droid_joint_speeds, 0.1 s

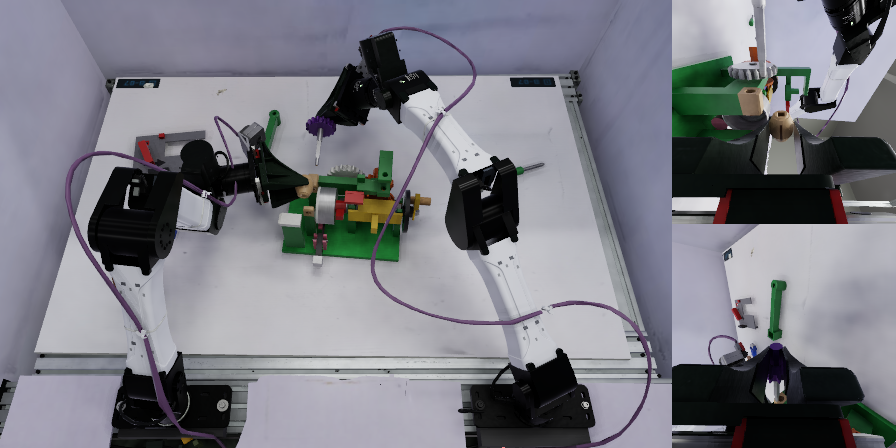R joints 25 151 147 -37 -22 48, 560 47 133, 47 63 -62, -3 -69 -72, 18. L joints -7 123 54 68 72 -89, 379 86 143, 19 -98 -1, 1 0 100, 33. Camera -155 3 955, 48 2 -88, 0 -100 -2

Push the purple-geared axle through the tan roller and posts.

[-0.01, 0.02, 0.07, -0.05, -0.01, -0.02, 1.00, 0.00, 0.06, -0.01, 0.08, -0.05, -0.02, 1.00]
